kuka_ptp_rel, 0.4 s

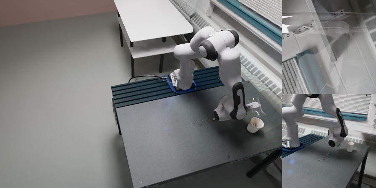R joints -8 35 20 -131 99 102 -9, 444 301 157, 4 100 3, -38 5 -92, 65. Camera 973 -642 1151, -64 17 -75, 26 96 0

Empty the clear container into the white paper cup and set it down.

PTP_REL {A1 -0.39, A2 0.17, A3 0.16, A4 1.01, A5 0.01, A6 -0.23, A7 7.89}
GRIP(61.3)
